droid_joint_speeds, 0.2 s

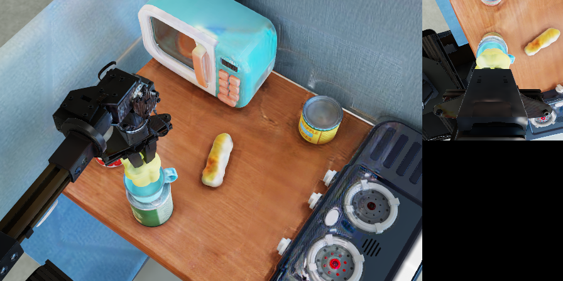R joints 7 -7 13 0 83 -61, 267 34 205, 0 1 -100, 92 -39 0, 4. Camera 45 -224 859, 39 26 -88, 55 -84 0

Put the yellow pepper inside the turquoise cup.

[0.00, 0.01, 0.02, 0.01, -0.01, 0.01, 1.00]
